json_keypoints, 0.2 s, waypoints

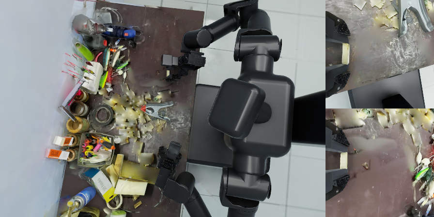R 307 -213 36, 45 5 -89, 10 -100 -1, 33. L 241 190 35, -8 -33 -94, -98 21 0, 43. Camera 276 98 1164, 3 -11 -99, -99 -13 -2
{"right": {"points": [252.2, -219.4, 142.2, 304.2, -187.1, 35.7, 309.3, -239.8, 35.4]}, "left": {"points": [250.4, 229.6, 147.4, 210.4, 196.5, 34.7, 272.1, 183.0, 34.5]}}

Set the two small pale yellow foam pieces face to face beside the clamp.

{"right": {"points": [268.4, -210.8, 161.9, 319.1, -176.9, 56.0, 327.6, -223.2, 55.6]}, "left": {"points": [255.3, 226.8, 165.0, 219.3, 192.2, 52.2, 275.4, 180.5, 52.4]}}
